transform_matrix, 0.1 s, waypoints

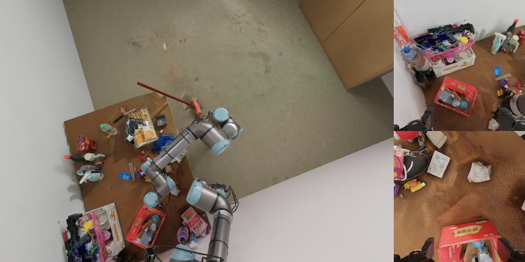R 436 342 1046, 11 18 -98, -86 51 0, 87. L 370 529 1496, 46 0 -89, 1 -100 0, 87. Camera 162 122 2456, 1 -19 -98, -100 -5 0
right matrix: -0.502 -0.858 0.108 0.436 -0.840 0.513 0.178 0.342 -0.208 -0.002 -0.978 1.046; gripper: 0.087
left matrix: 0.885 0.005 0.465 0.370 0.005 -1.000 0.001 0.529 0.465 0.002 -0.885 1.496; gripper: 0.087

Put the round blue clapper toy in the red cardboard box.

right matrix: -0.502 -0.859 0.104 0.436 -0.839 0.513 0.182 0.340 -0.210 0.004 -0.978 1.049; gripper: 0.088
left gripper: 0.088
